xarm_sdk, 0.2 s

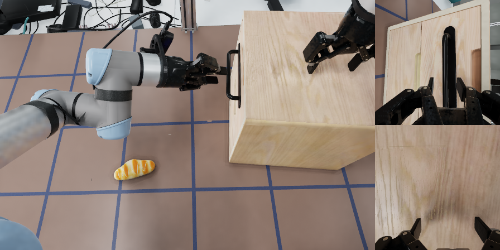R 513 -318 341, 0 0 -100, 2 -100 0, 88. L 566 -78 264, 21 -88 -44, -4 -45 89, 44. Camera 175 -15 793, 42 4 -91, -1 -100 -5
right.set_servo_cartesian([513.3, -318.5, 341.1, -179.9, -0.2, 1.1])
right.set_gripper_position(847)
left.set_servo_cartesian([566.0, -78.3, 264.0, 116.0, -7.5, 10.0])
left.set_gripper_position(418)

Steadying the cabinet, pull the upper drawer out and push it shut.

right.set_servo_cartesian([513.3, -318.5, 332.9, -180.0, -0.1, 1.1])
left.set_servo_cartesian([569.6, -106.1, 254.1, 116.0, -7.7, 10.0])
left.set_gripper_position(421)
